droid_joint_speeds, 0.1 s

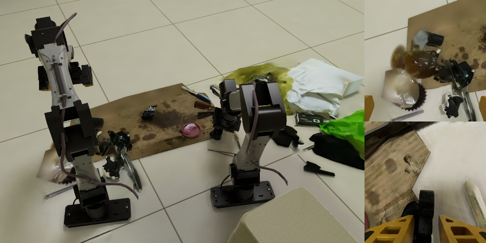R joints -1 78 33 -19 -1 23, 287 -229 38, 45 1 -89, -36 -92 -19, 21. L joints 13 77 97 -84 6 11, 273 277 305, 44 0 -90, 2 -100 1, 94. Camera -617 58 968, 71 -10 -69, -15 -99 0

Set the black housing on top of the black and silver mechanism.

[0.00, 0.00, 0.00, 0.00, 0.00, 0.00, 0.89, 0.00, 0.00, 0.00, 0.00, 0.00, 0.00, 0.00]
